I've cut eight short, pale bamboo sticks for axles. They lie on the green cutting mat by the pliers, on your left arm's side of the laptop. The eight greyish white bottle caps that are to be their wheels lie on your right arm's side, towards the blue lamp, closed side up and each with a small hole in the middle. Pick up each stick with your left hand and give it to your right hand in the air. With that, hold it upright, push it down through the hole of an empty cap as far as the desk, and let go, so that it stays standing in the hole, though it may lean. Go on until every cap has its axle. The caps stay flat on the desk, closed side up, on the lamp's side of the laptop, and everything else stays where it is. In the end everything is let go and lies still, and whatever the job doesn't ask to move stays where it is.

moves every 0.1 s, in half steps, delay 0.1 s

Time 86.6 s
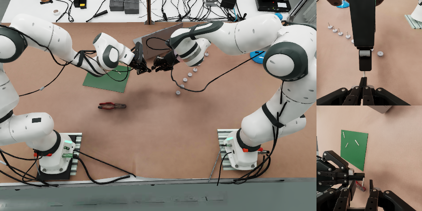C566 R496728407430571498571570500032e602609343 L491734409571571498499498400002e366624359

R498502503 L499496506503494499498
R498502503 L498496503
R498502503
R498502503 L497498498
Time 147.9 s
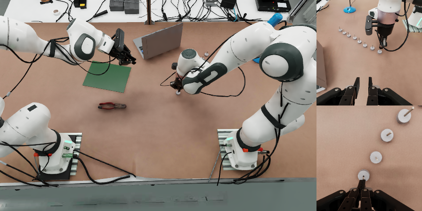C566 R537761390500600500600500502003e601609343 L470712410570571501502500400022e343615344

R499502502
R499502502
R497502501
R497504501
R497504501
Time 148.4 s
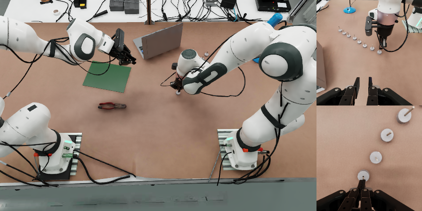C566 R537761390500600500600500502003e601609343 L470712410571571501502499400022e343615344

R499504502
R499504502
R498504503
R499504502
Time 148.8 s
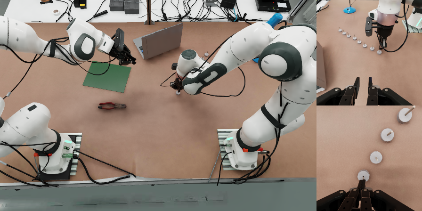C566 R537762390500600500600500502003e600610344 L470712410571571501502499400022e343615344

R499504502
R499508502
R499510502
R498514499
R498516499
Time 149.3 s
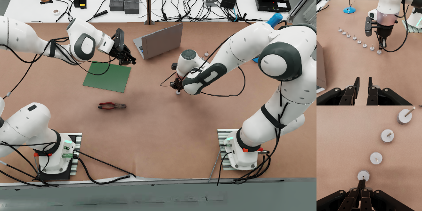C566 R537762390500600501600500502003e600610344 L470712410571571501502499400022e343615344

R499518497
R499520497
R498518499
R497510501
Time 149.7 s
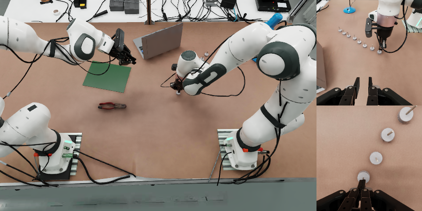C566 R537765390500600500600500502003e600611345 L470712410571571501502499400022e343615344

R496504502
R497504501
R498504499
R500506500
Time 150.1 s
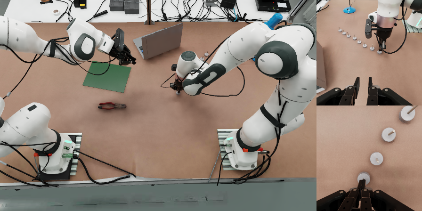C566 R537765390500600500600500502003e599611346 L470712410571571501502499400022e343615344

R500506500
R500506500
R500506500
R500506500
R498506499
R498506499
R498506499
R499506497
R499506497498500499528
R499506497498500499528
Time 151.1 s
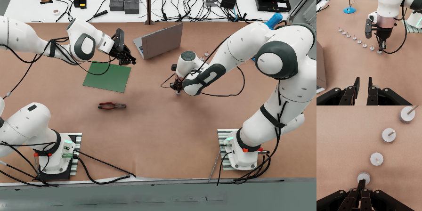C566 R537765390500600501600500502003e599611346 L470712410571571501502499400022e343615344

R499506497498500499528
R499500502500500500515
R497494505
R499488506
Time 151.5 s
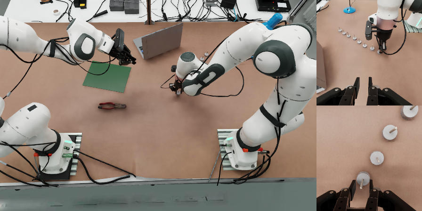C566 R537767390500600499600500502031e599612348 L470712410571571501502499400022e343615344

R501472503
R503458499
R505426499
R509394494
